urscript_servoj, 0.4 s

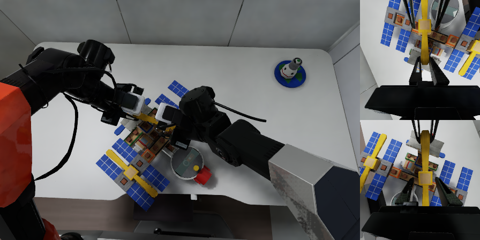R joints 40 124 -83 3 18 -29, 344 71 132, 22 65 -72, 97 -24 9, 49. L joints -13 122 -99 57 -31 92, 365 159 152, -3 -53 -85, -97 23 -11, 19. Camera 178 23 690, 32 2 -95, 8 -100 0
servoj([0.6957, 2.1603, -1.4435, 0.0559, 0.3136, -0.5072]) # right
rq_move(122) # right
servoj([-0.2258, 2.1376, -1.7269, 0.9905, -0.5437, 1.6072]) # left
rq_move(204) # left

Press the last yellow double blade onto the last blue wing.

servoj([0.6965, 2.1627, -1.4500, 0.0590, 0.3112, -0.5071]) # right
rq_move(255) # right
servoj([-0.2254, 2.1376, -1.7271, 0.9922, -0.5438, 1.6078]) # left
rq_move(255) # left
